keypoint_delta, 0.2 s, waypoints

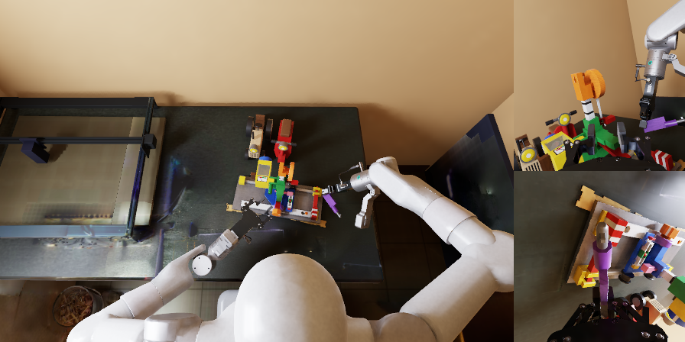R 242 1101 428, -52 85 10, -83 -48 -27, 7. L 22 996 344, 72 -24 66, 70 16 -70, 28. Camera 1191, 0 91 42, 100 0 0

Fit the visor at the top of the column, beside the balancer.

R507502488475488475491492476 L520516491505504490515492483
